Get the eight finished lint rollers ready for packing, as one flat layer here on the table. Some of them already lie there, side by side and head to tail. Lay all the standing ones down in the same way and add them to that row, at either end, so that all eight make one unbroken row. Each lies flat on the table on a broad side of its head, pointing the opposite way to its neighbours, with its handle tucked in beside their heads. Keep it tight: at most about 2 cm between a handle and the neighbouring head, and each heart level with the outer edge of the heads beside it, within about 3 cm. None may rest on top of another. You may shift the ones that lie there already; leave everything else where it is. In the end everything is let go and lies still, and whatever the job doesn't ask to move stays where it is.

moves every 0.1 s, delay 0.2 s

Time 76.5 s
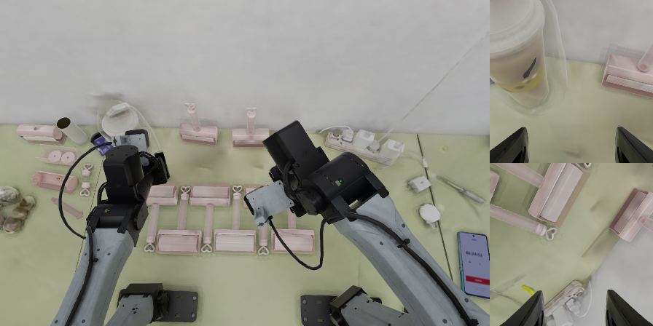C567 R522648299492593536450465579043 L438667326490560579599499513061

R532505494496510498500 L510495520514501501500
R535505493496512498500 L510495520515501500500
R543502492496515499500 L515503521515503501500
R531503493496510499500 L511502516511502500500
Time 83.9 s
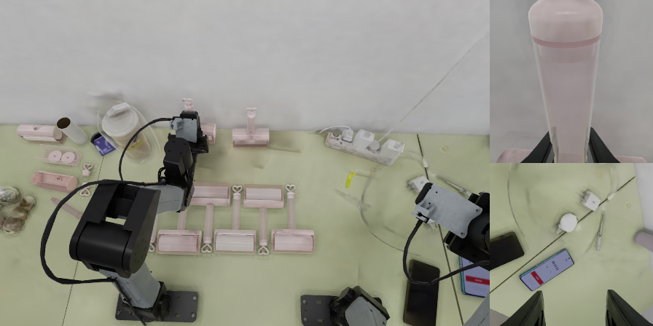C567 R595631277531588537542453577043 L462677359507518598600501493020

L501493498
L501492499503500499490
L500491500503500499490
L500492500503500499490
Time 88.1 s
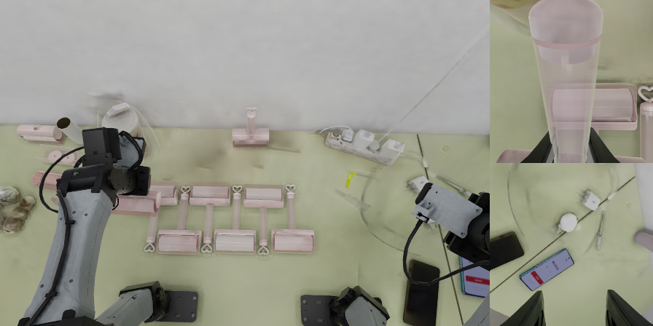C567 R595631277531588537542453578043 L429674310494594533600508497020

L483516467477500499490
L480519465476500500490
L482517466477501500490
L482517468477500499490
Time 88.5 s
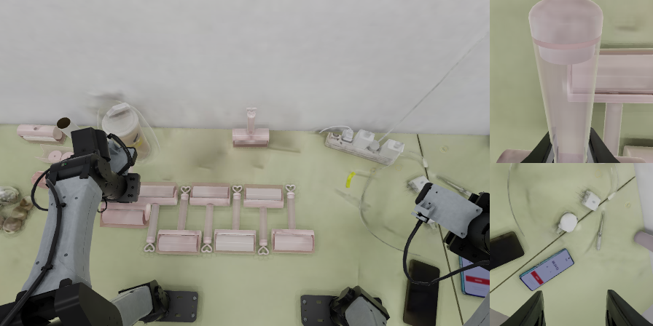C567 R595631277531588537542453578043 L422680303494599516600507498020

L487511472481500499490
L491510475484501499490
L494508478486501499490
L494509478486500498490
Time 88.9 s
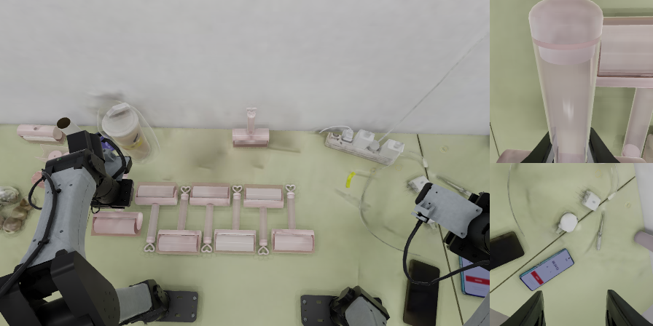C567 R595631277531588537542453578043 L417685298492600502600508498020

L495510478486500498490
L496508479487500498490
L497507480487500498490
L497507480487500498490
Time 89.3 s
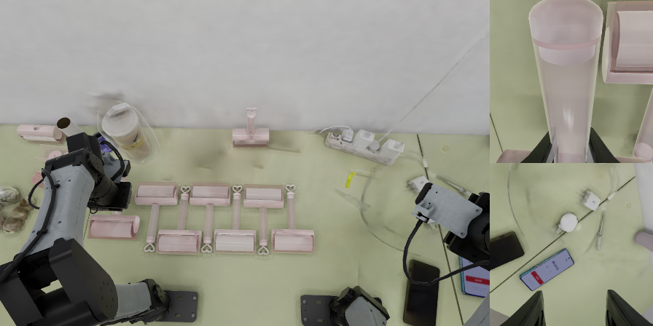C567 R595631277531588537542453578043 L414688297492600496600508497020

L497507480487500498490
L498505481489500498490
L499502482490500498490
L501500483491500498490
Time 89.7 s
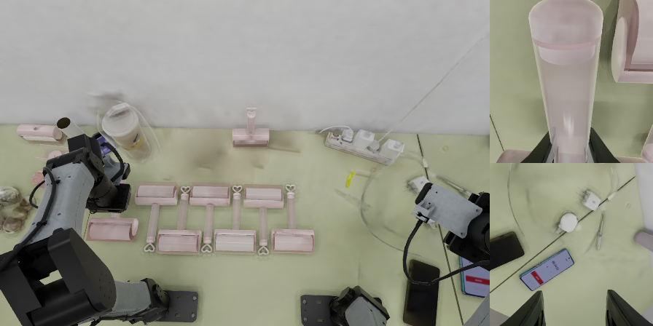C567 R595631277531588537542453578043 L413691295492599491600508497020

L502500483491500497490
L503500483491500497490
L503500484491500497490
L503499484492500497490
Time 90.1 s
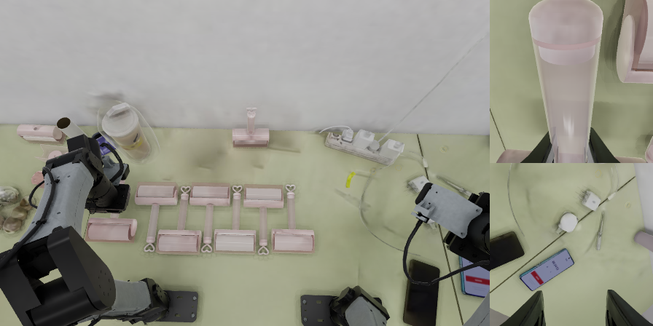C567 R595631277531588537542453578043 L412691295491599490600509497020

L503498487493500498490
L503497490495500498490
L503498494497500499490
L502499497
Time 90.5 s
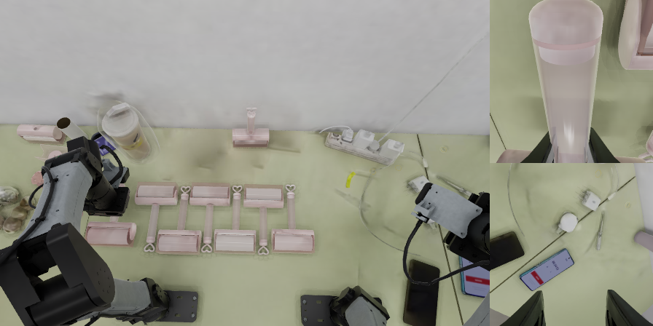C567 R595631277531588537542453578043 L412691292493598484600507497020

hold
hold
hold
hold
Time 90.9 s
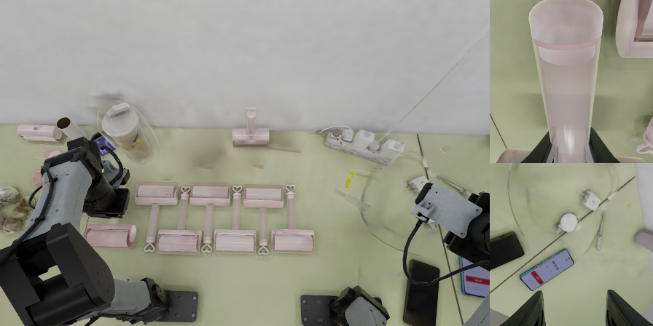C567 R595631277531588537542453578043 L412691291494598482600506497020

L500506501
L499511501
L500518501
L501525500
L503527498
L504526499
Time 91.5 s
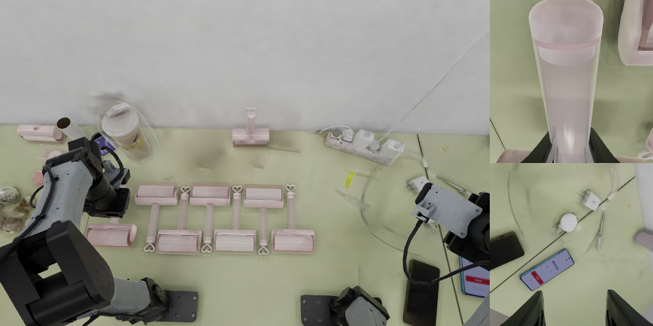C567 R595631277531588537542453578043 L412693291493598483600506497020

L504522501
L506519502
L506515502
L507513501
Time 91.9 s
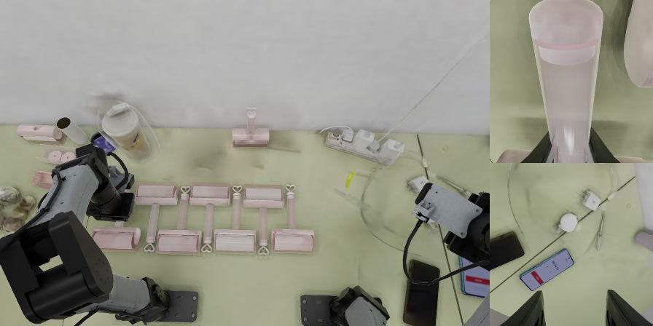C567 R595631277531588537542453578043 L413699290494598482600506496020

L505510499
L504508498
L504507498499499500515
L504506498499499500515
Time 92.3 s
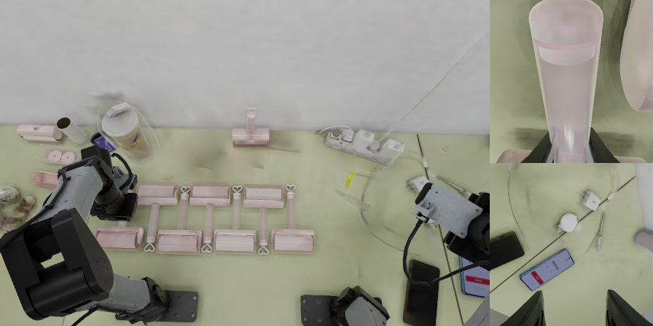C567 R595631277531588537542453578043 L414701291493598483600506496020

L504506497499499499513
L504505498
L503505498
L503504498
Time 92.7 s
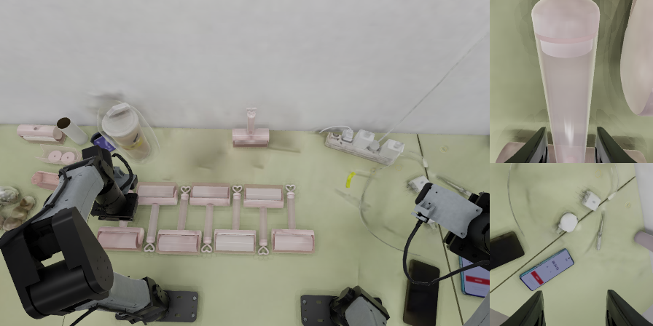C567 R595631277531588537542453578043 L414702291493598483600507497034

L503498501500500500510
L503492503500500500510
L503482505501500500506
L502472506
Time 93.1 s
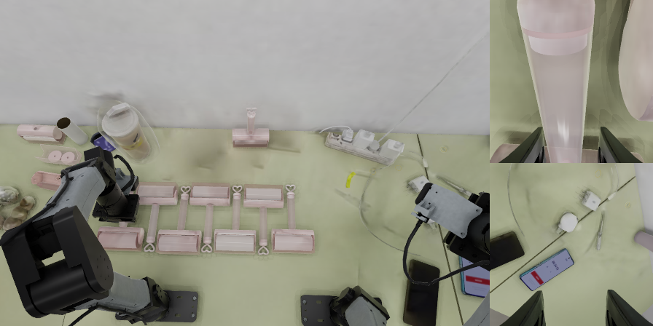C567 R595631277531588537542453578043 L415703290493598482600506497043

L510458508506500500500
L520447508511501500500
L530451512516501500500
L534461519519501500500
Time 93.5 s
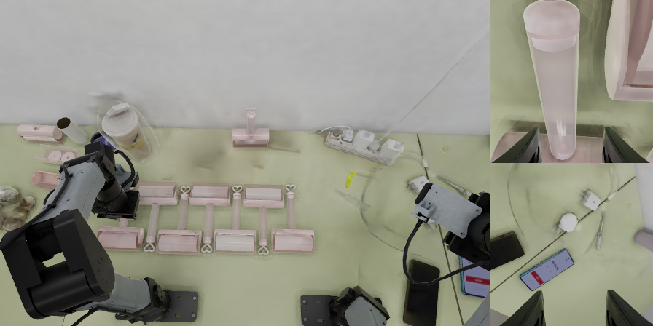C567 R595631277531588537542453578043 L416697292492598483600507496044

L532474521518500499500
L531484526518499498505
L531490530519498498505
L530493532520498498500
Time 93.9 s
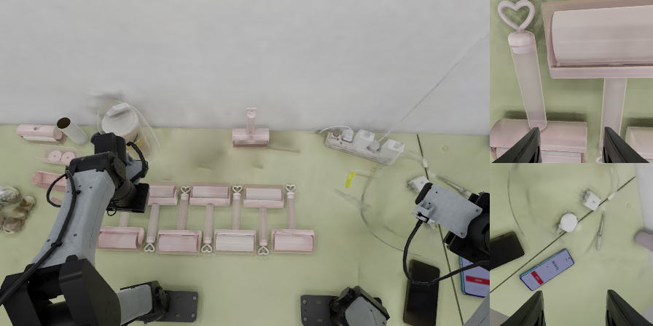C567 R595631277531588537542453578043 L426686297491600499599509493045

L530492536522498498506
L530491539524498498506
L529490540524498498500
L530490542525498498506
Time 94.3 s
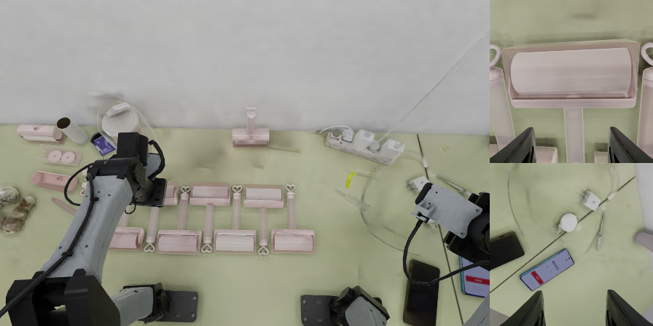C567 R595631277531588537542453578043 L437687303492599514599509493052

L530489543526498498506
L528487542525497499500
L528486542527497499500
L529485544528497499500
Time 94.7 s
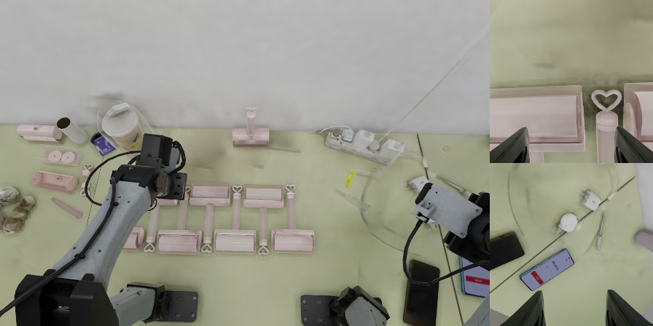C567 R595631277531588537542453578043 L449688313495594532599508493059

L526487539526497499500
L529485540527497498500
L531486541528496498500
L527486537525497498500
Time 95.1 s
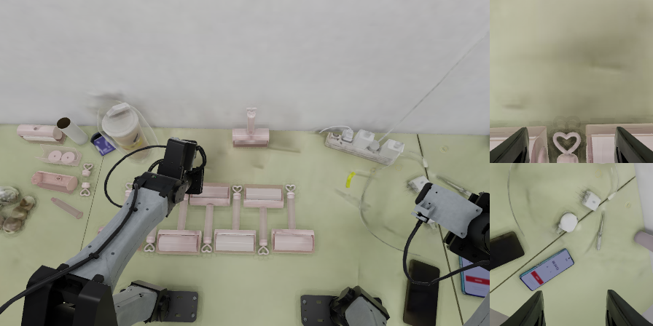C567 R595631277531588537542453578043 L458688320496587548599508493059

L529484536527497497500
L530481537529496497500
L527481532526496497500
L530480532527496496500
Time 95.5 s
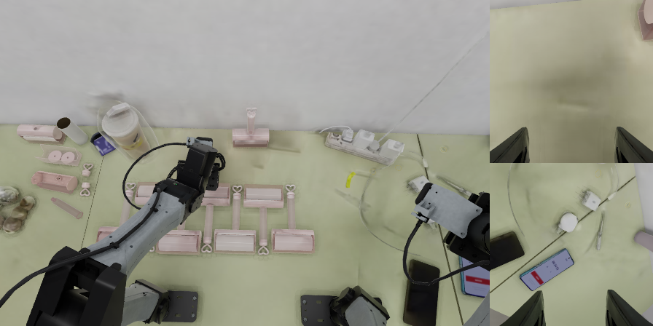C567 R595631277531588537542453578043 L469689327497577563599509494059

L532476532530496495500
L527477528527496495500
L530475526528497495500
L531471526529496494500
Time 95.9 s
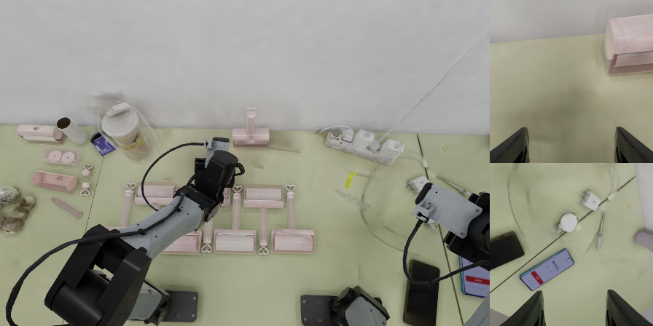C567 R595631277531588537542453578043 L480690332499564577599509494059

L526472522526496494500
L525473519525496494500
L521470517524496494500
L521472515523496494500
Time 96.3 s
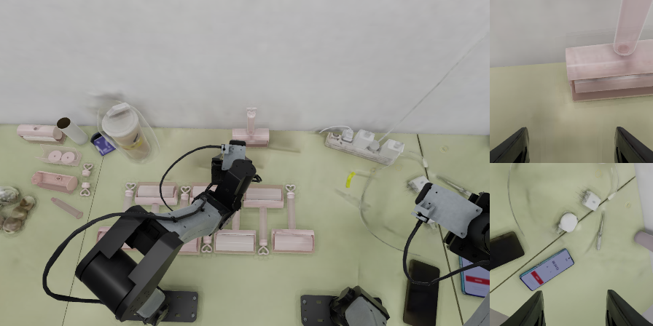C567 R595631277531588537542453578043 L490690336501549587600507495059

L518473513520497495500
L515472513519497495500
L512471512517497495500
L512472511516497495500
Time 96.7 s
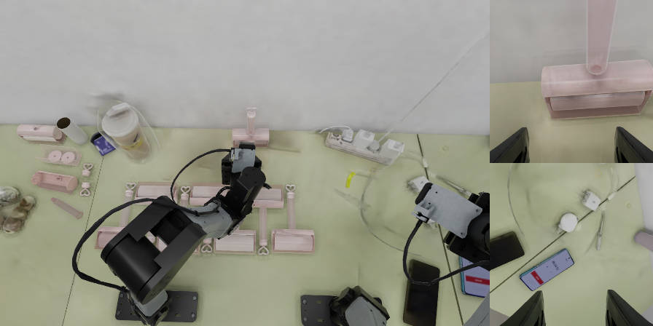C567 R595631277531588537542453578043 L496689338502537593600505496059

L512473511514497496500
L512474511514498496500
L512475510513498496500
L511477509512498496500
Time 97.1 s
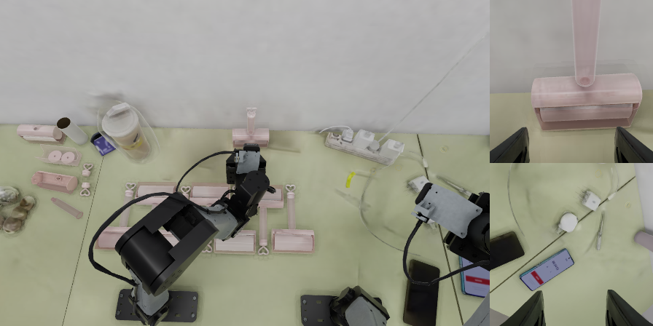C567 R595631277531588537542453578043 L500687339501528596600504498059

L509478508511498496500
L506478508509498496500
L503479507508498497500
L503480507507498497500
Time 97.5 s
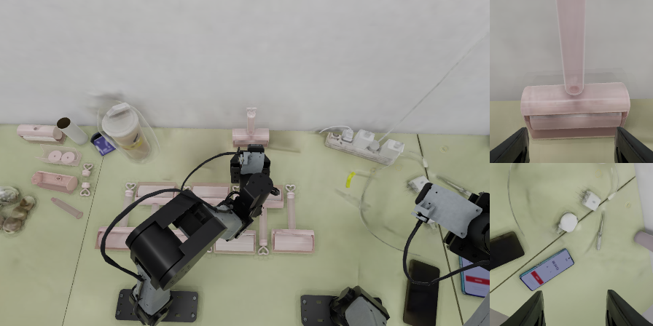C567 R595631277531588537542453578043 L502686340501523597600503498059

L503481507507499497500
L503482507506499497500
L503485506505499498500
L501491504503499499500
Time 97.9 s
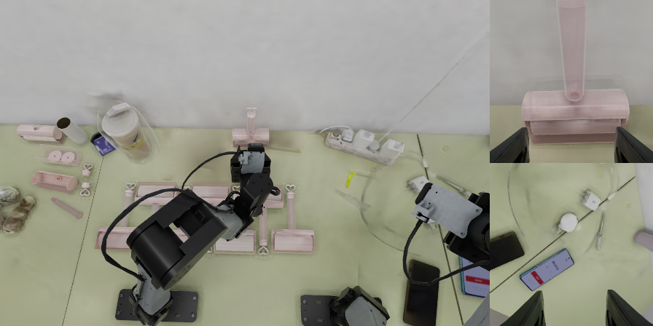C567 R595631277531588537542453578043 L502684341501520598600502499059

L500496502
hold
hold
hold
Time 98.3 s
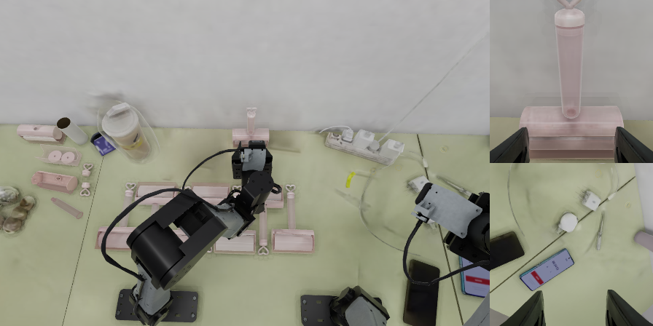C567 R595631277531588537542453578043 L503681342500517598600501500059

L499502507
L499503514
L499505522
L499507527
L499508528
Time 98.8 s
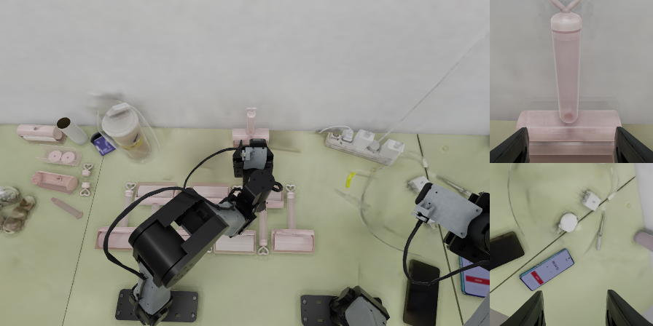C567 R595631277531588537542453578043 L503681344500516599600500500059

L501509527499503501500
L501510523498503501500
L501510520498504502500
L501508515498503501500
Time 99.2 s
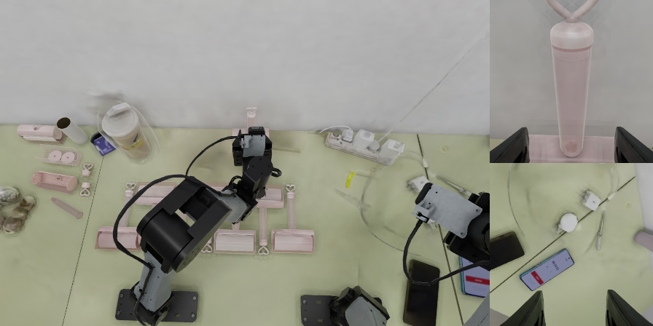C567 R595631277531588537542453578043 L503682353498515599600499502059

L502507512498503501500
L502507507497503501500
L501507505497503502500
L500508503497502502488
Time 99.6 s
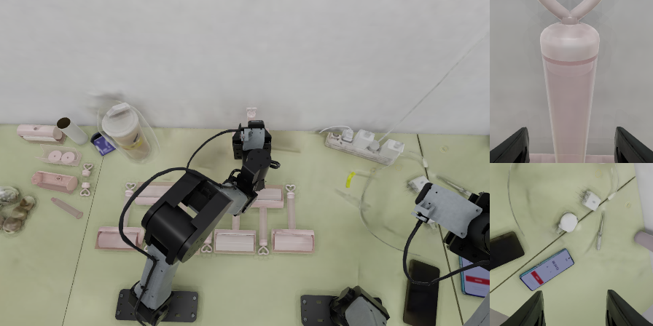C567 R595631277531588537542453578043 L503682357499515599600499501059

L500507502497502502488
L500507502497502501494
L500507501497502501500
L500506501
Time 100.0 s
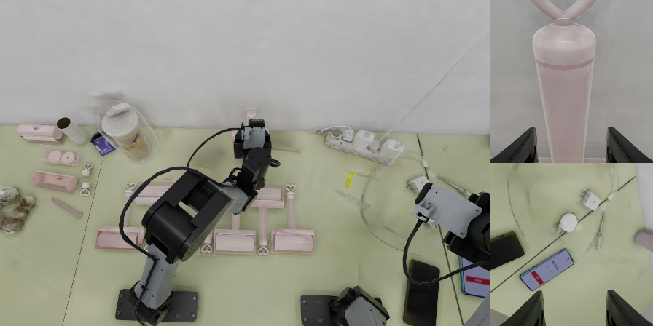C567 R595631277531588537542453578043 L503683358500515599600500500048

L500504501
L500502500499500500460
L500501500500500500460
L500500500500500500471
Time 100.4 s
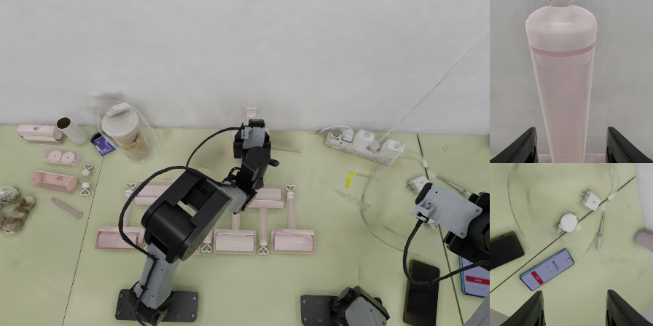C567 R595631277531588537542453578043 L503684358501517598600501499039

L500499500501500500481
L500499500501500500481
L500500500501499500481
L499493499
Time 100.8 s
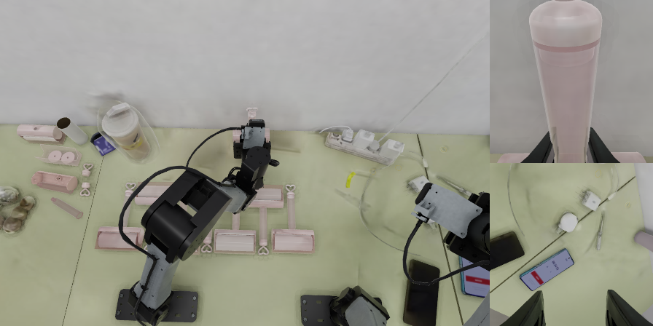C567 R595631277531588537542453578043 L503684358501518598600501499020

L498487499
L495476497
L493465495
L493466496
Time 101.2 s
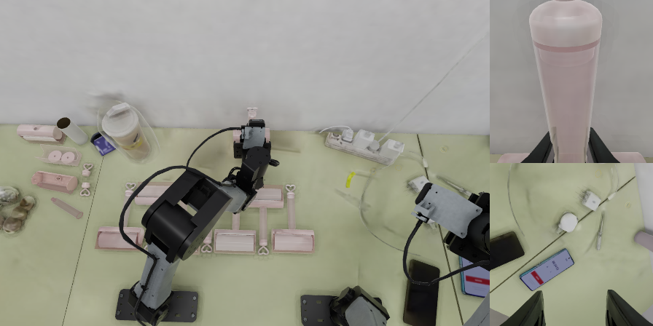C567 R595631277531588537542453578043 L503684358501518598600501499020

L494470496
L496482496
L497490496
L497489496
